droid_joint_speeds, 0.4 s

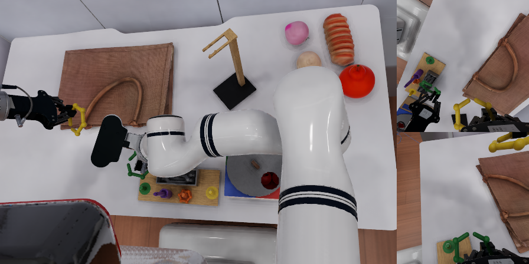R joints 72 100 -154 -90 -121 -44 198, 267 104 125, 9 50 -86, 98 -19 0, 7. L joints -45 -35 146 99 -126 -42 -137, 342 236 247, 21 -41 -89, 83 55 -6, 7. Camera 134 -204 831, 25 23 -94, 5 -97 -22

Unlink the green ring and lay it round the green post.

[0.67, 0.74, 0.01, 0.81, 0.26, -0.52, 0.01, 1.00, -0.58, -0.29, 0.38, -0.25, 0.49, -0.46, -0.41, 1.00]
